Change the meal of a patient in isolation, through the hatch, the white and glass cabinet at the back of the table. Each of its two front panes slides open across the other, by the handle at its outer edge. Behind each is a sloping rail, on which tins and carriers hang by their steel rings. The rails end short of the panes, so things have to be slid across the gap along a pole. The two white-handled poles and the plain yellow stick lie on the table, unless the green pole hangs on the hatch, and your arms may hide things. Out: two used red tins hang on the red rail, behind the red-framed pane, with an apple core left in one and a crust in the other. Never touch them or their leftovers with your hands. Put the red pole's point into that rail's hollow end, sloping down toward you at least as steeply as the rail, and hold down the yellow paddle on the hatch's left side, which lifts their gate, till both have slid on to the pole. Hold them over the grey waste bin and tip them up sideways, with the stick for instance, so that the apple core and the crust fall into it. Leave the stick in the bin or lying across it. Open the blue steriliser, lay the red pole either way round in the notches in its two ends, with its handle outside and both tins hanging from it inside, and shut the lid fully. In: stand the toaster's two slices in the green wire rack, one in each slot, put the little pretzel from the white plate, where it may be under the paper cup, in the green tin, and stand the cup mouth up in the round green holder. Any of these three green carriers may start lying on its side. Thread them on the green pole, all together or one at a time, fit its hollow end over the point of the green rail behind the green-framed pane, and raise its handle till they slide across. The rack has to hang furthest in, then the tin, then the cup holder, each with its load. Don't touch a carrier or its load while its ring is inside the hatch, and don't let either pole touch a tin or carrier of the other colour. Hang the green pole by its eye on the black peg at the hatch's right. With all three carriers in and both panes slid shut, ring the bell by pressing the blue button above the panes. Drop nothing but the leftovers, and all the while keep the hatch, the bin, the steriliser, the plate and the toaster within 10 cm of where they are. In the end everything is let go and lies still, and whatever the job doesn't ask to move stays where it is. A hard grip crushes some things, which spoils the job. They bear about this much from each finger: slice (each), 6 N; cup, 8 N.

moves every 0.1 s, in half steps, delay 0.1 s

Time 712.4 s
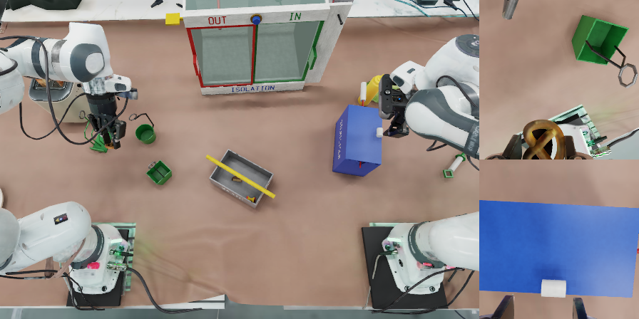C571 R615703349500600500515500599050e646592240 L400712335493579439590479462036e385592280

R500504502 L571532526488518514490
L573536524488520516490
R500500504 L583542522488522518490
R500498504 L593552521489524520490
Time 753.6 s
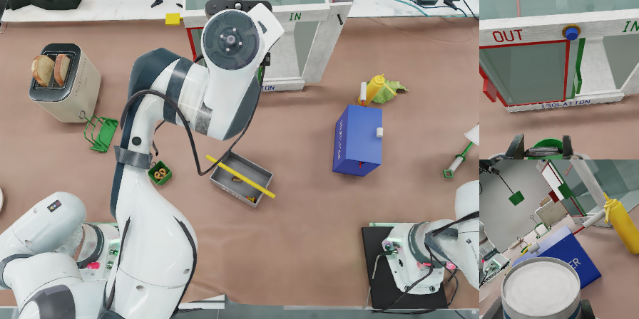C571 R694712350402515513520561577061e709621271 L502643364502582558600499497032e444631228

R411488524470502501500
R415488522472502501500
R411488520470500501500
R407488519470500501500
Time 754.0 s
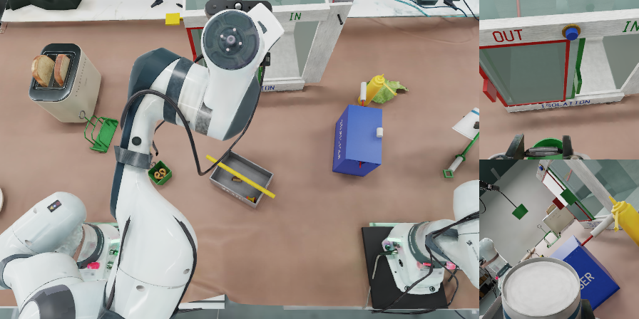C571 R682708355401510510514572568061e706618275 L502643364502582558600499497032e444631228

R411490518470500499500
R409490518470500499500
R407488517468500499500
R412490516470500497500
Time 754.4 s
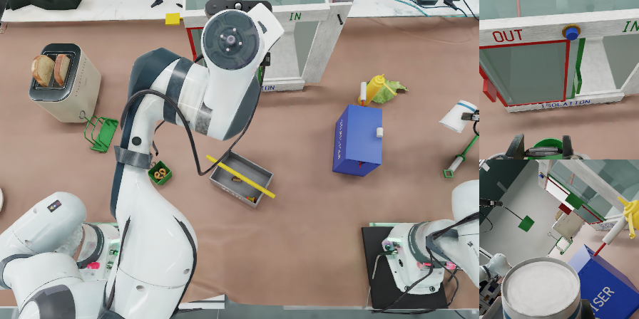C571 R670704360400504508508582557061e703616278 L502643364502582558600499497032e444631228

R408490513470498497500
R406490513468498497500
R410492512470498497500e439454530
R408492509468498495500e437454530
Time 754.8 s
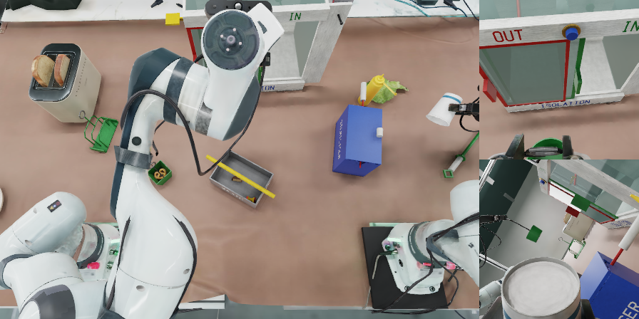C571 R657700364400499505502590544061e700613282 L502643364502582558600499497032e444631228

R406492509468498495500
R412494508470498495500
R408492505468498495500
R406492505468498495500
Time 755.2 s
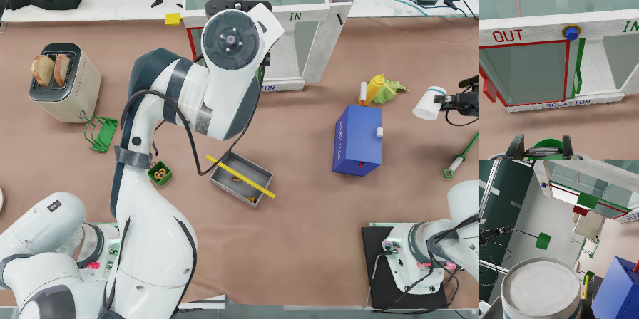C571 R644696367400495503496595530061e695611286 L502643364502582558600499497032e444631228

R410494506468498495500
R408496503468498495500
R406494503468498495500
R410496502468498493500
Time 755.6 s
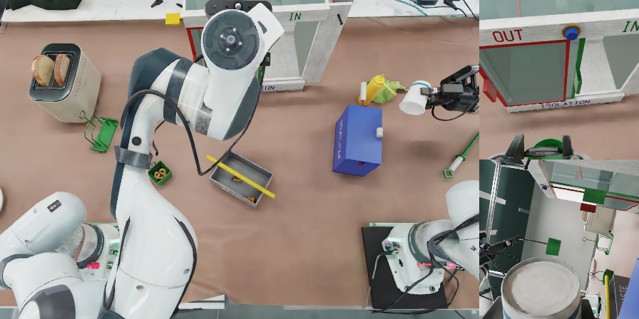C571 R631691369401489501490598515061e692609289 L502643364502582558600500497032e444631228

R408496499468496493500
R406496499466496493500
R410498498468496493500e430462516
R408498495468496493500e428462516
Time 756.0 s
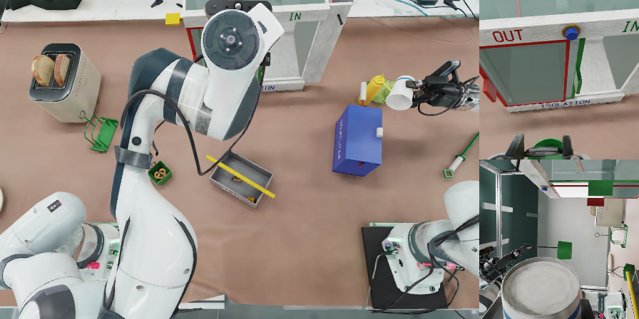C571 R618687371401484500484599498061e688607292 L502643364502582558600500497032e444631228

R404498495468494491500
R410498494468494491500
R408496493468494491500
R406496493466494491500
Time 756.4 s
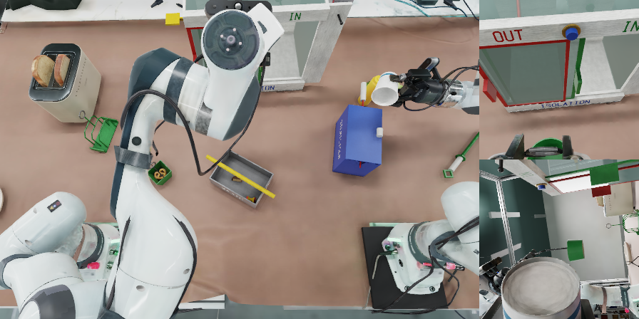C571 R605683372402480499481596481061e683606295 L502643364502582558600500497032e444631228

R412500492468496491500
R408500491468494491500
R406500489466494491500
R412500490468494491500
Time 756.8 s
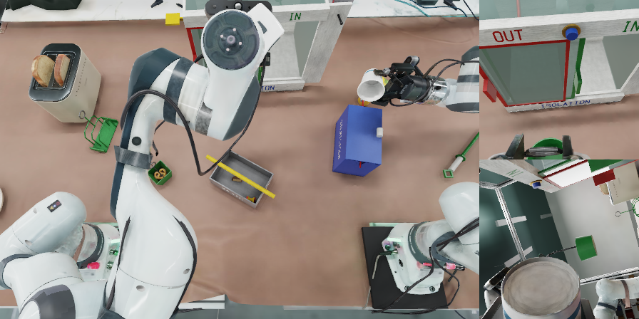C571 R592678373403476498478591464061e679604298 L502643364502582558600500497032e444631228

R410500488468494491500
R408500487466492491500
R416502488470492491500
R414502486468492491500
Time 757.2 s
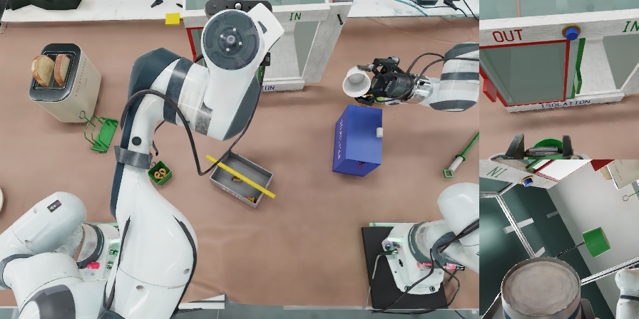C571 R580674372404471498477582448061e675604300 L502643364502582558600500497032e444631228

R410500486466492493500e438476502
R420504486470492491500
R414504482470492491500
R410502482468490491500
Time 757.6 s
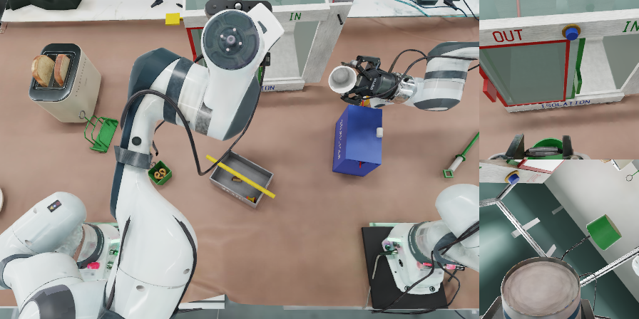C571 R568670372406467498477571434061e671604302 L502643364502582558600500497032e444631228

R420502482470492491500
R416502482470490491500
R414500482468490493500
R424504484472492493500
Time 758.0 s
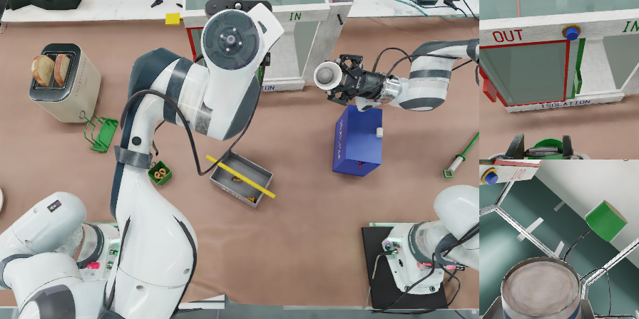C571 R556666370407464498479558421061e668603304 L502643364502582558600500497032e444631228

R418500482468490495500
R414496484466490495500
R426500486470490495500
R420496486470490497500
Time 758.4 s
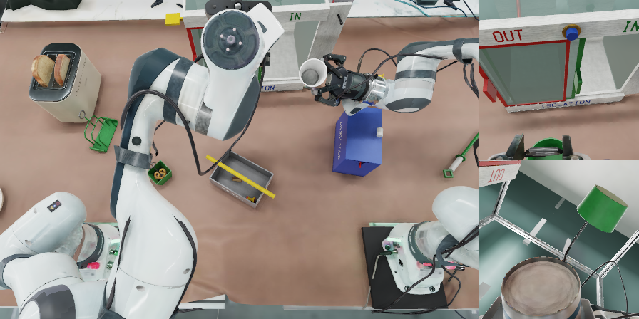C571 R545663368407462499483544412061e664603305 L502643364502582558600500497032e444631228

R416492488466488499500
R430496494472490499500
R424492490468490501500
R420490492464488503500
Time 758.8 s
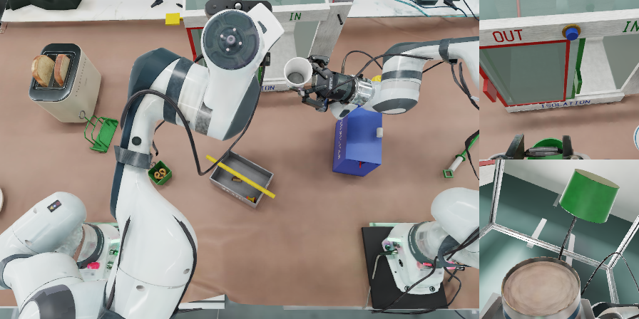C571 R535660365408460499489529405061e661603307 L502643364502582558600500497032e444631228

R436494494470492503500
R428494492470490503500e485520534
R426494494470490503500e481522535
R428496494472490501500
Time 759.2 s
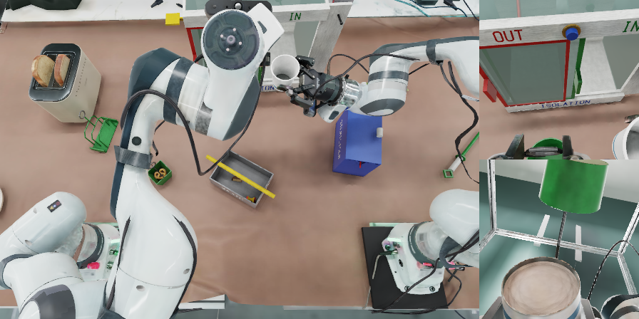C571 R525656364410457501493512401061e659605311 L502643364502582558600500497032e444631228

R428504494480492499500
R436510498486496498500
R446514503490498496500
R460518505494500496500
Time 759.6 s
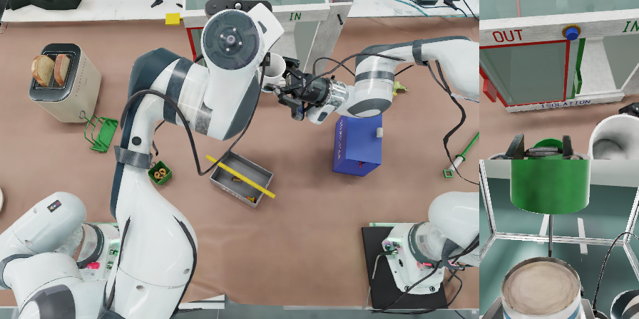C571 R517653362411454501498503400061e656607314 L502643364502582558600500497032e444631228

R466522507496500496500
R470524507498502494500
R468524507498502494500
R466524505500502494500
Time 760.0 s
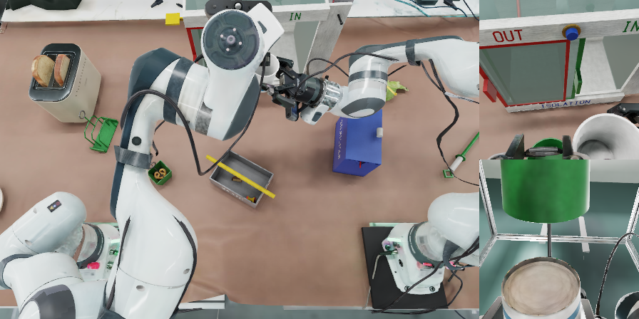C571 R513653362411454502498500400061e655609317 L502643364502582558600500497032e444631228

R466522503500502494500
R464520503502502494500
R468518501502502494500
R472516501504502494500 L502502496
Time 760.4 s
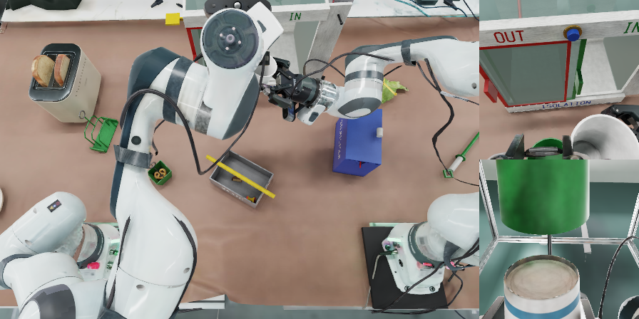C571 R511654363411454502499498400061e654610318 L501643364502582558600500498032e444631229

R476514499504502494500 L502502496
R480514499504502494500 L502502496
R480514499504502494500 L502504496
R482514500504502494500 L500504498
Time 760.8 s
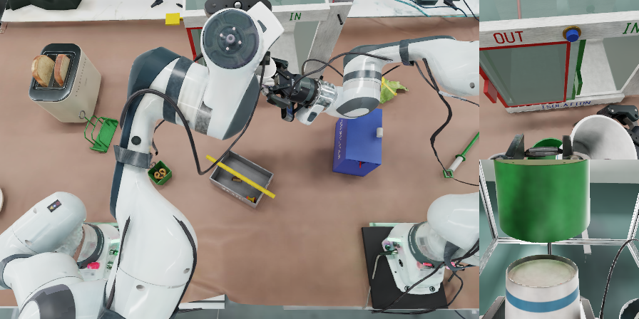C571 R510654363411455502499498400061e653610319 L501643364502582558600499497032e444631229

R484512500 L500504498
R490508500 L500504498
R494506498 L500504498
R500504498 L500504498
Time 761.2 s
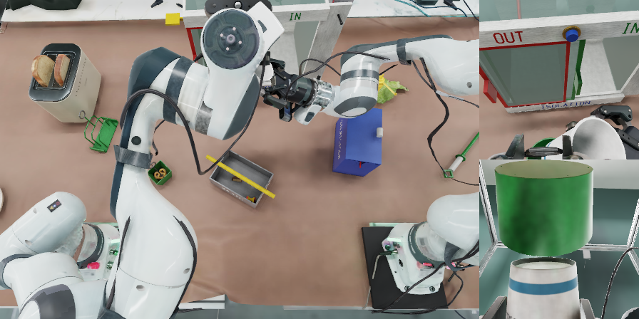C571 R507656363410457502498499400061e652611319 L502643364502582558600500497032e444631229

hold
hold
hold
hold
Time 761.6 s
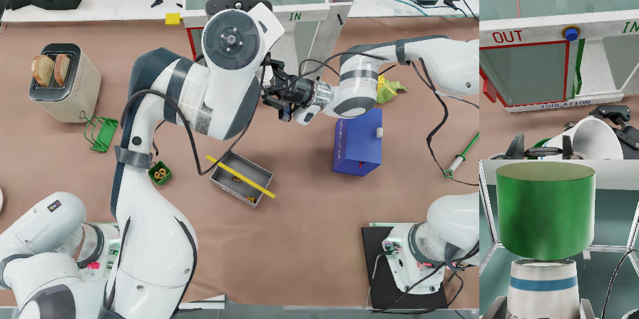C571 R507656363410457502498500400061e652611320 L502643364502582558600500497032e444631229

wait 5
R510500500
R518502498500500496500
R522504499498500486500
R522506495499500476500
R520508491497498466500
R518512485497496458500
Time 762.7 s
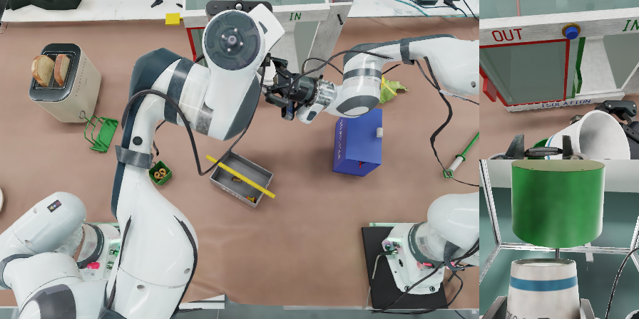C571 R509656364409458504496500400061e654611319 L502644364502582557600500497032e444631229

R514516482499496452500
R513522480499496448500 L500496500
R513530480499496448500 L500496500
R512536482499498446500 L500496500
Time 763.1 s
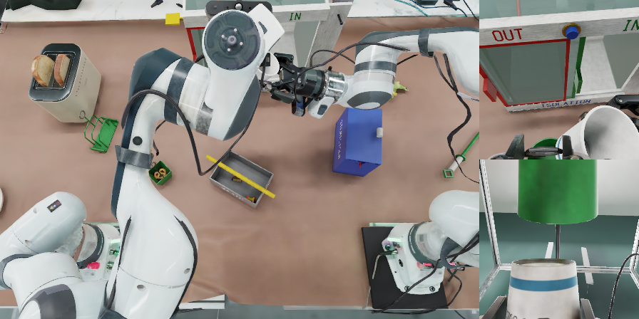C571 R511654365405470503497499400061e654602308 L502644364502582557600500497032e444631229

R514544486497498446500e424436364
R514552490497500446500
R514558492497498446500
R516548496497498452500
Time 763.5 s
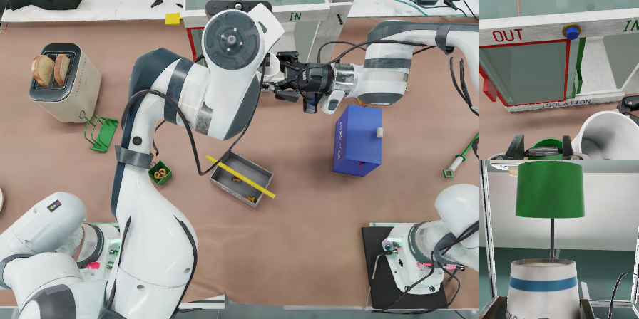C571 R513655362400493504496499400061e649593291 L502643364502582557600500497032e444631229

R514530500497496468500
R510512504498498482500
R508502504498498490500
R506500504498498492500
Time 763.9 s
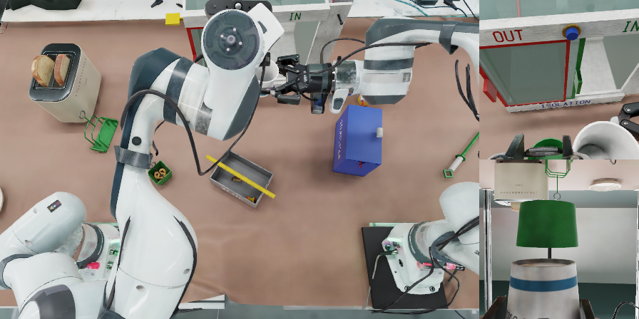C571 R514660362400508504496499400061e649592288 L502643364502582558600500497032e444631228

R506498502498496494500
R506496502498496496500
R504494502
R502496502
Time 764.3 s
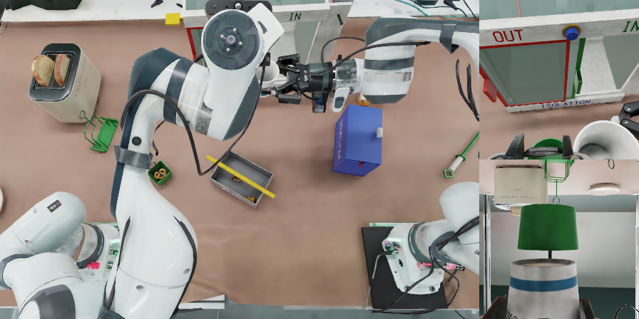C571 R515660362401511503497498400061e649592288 L502643364502582558600500497032e444631228

hold
hold
hold
hold
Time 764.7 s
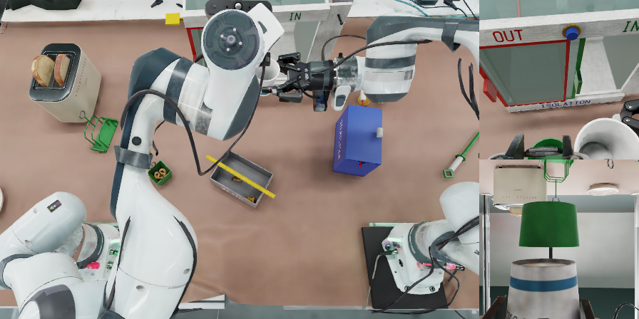C571 R515659362401511502497498400061e650592288 L502643364502582558600500497032e444631228

R490504498
R480506497
R468506499
R458508499
R448508505
R442510512
R438512516
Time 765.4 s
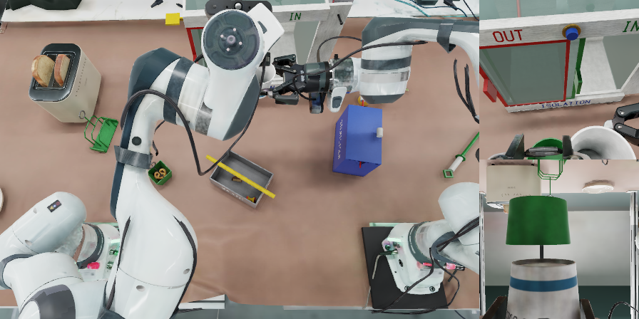C571 R511659360400510500500497400061e647592287 L502643364502582558600500497032e444631228

R433514518504504496500
R437516518506504494500
R443516520506506494500
R451518521506506496500
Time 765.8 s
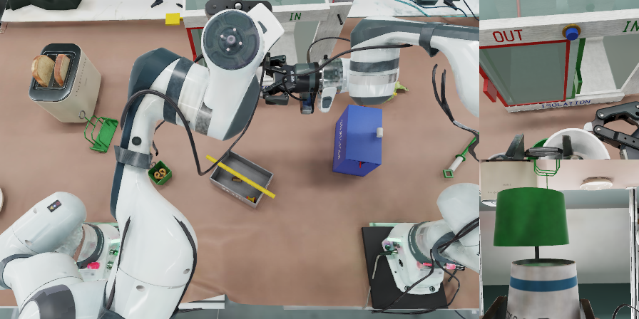C571 R505659359400510499500496400061e636591283 L502643364502582558600500497032e444631228

R457516521506506498500
R469518521506506498500
R479520521504506500500
R485524524504506500500
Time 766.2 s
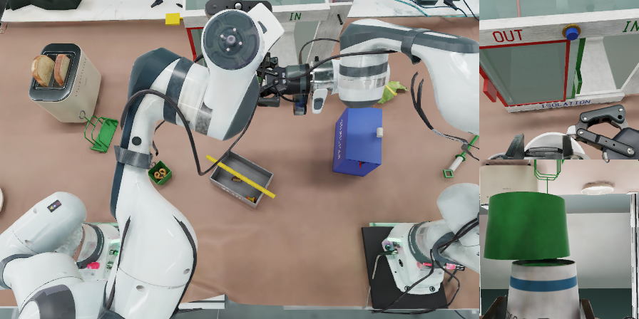C571 R500661359401512500500497400061e626591278 L502643364502582558600500497032e444631228

R489526524504506502500
R491528524504506502500
R491532522504506500500
R491536520504506500500
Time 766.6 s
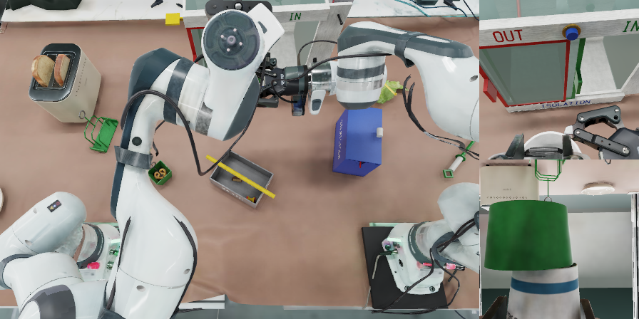C571 R500663360401511500500496400061e622592276 L502643364502582558600500497032e444631228

R492534518504504500500
R494532518504504502500
R493524520504504502500
R493518520504506502500
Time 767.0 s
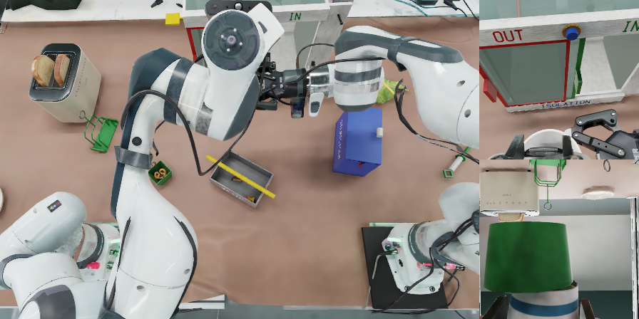C571 R500666359401512499500496400061e619593275 L502643364502582558600500497032e444631228

R493512520504506502500
R493508520504506504500e453516479
R493506520504506504500e455514479
R493506520504506504500
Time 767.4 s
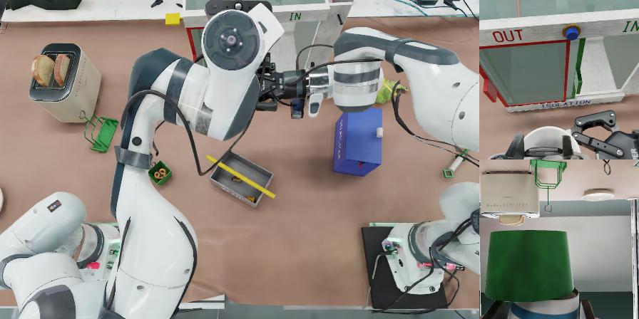C571 R499667360401512500500496400061e617594275 L502643364502582558600500497032e444631228

R496510518506504500500
R496512512506504498500
R496510508506502498500
R494506502
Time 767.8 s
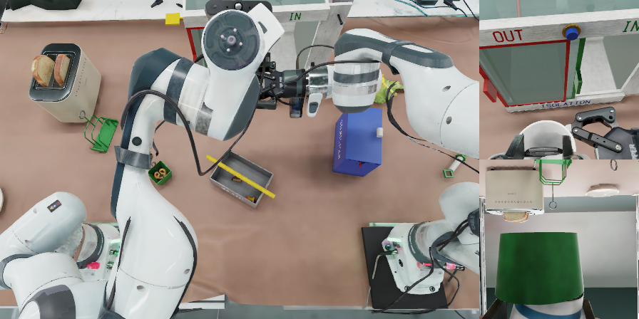C571 R499668362401511502498497400061e613595273 L502643364502582558600500497032e444631228

R496502500
hold
R502496500
R502494500
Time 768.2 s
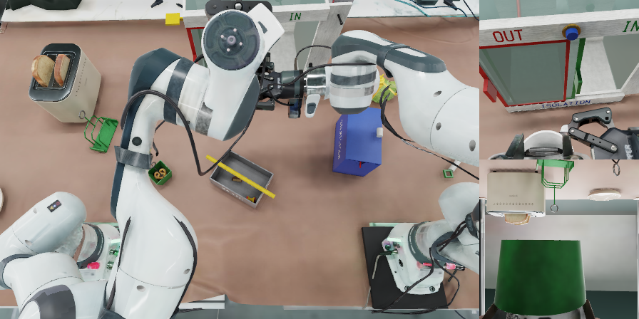C571 R498669362401512502498499400061e611596272 L502643364502582558600500497032e444631228

R504496500
R502496498
R502496498
R502496498
R502496498
R502496498
R502496498498500502520
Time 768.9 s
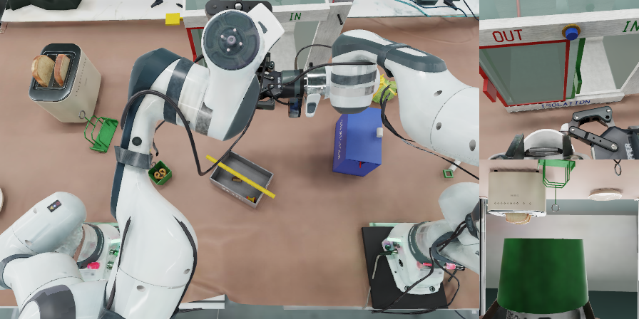C571 R499669362401512502498499400061e611596272 L502643364502582558600500497032e444631228

R502496498498500502520
R502496498498500502519
R502496498498500502507
R502496498
